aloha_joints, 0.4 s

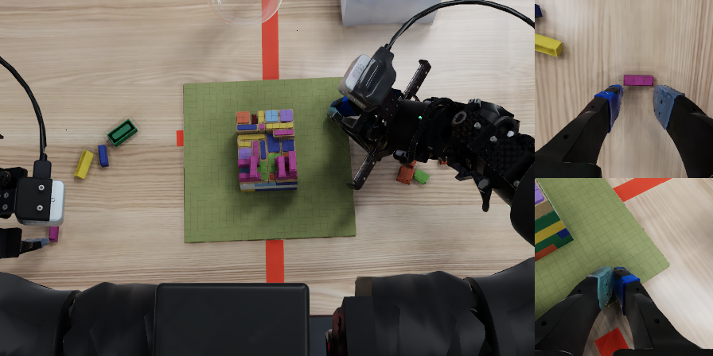R joints 29 28 -68 41 25 27 16, 317 -77 13, 42 67 -62, 85 -53 0, 0. L joints -29 -61 75 64 6 -39 -20, 187 254 16, 0 -39 -92, -100 3 -1, 25. Camera -15 -2 849, 29 1 -96, -3 -100 -1
[-0.503, -1.063, 1.314, 1.123, 0.111, -0.686, -0.351, 0.27, 0.507, 0.481, -1.179, 0.721, 0.433, 0.464, 0.281, 0.00]

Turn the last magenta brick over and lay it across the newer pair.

[-0.499, -1.061, 1.313, 1.124, 0.104, -0.683, -0.352, 0.15, 0.506, 0.480, -1.177, 0.725, 0.434, 0.459, 0.286, 0.00]
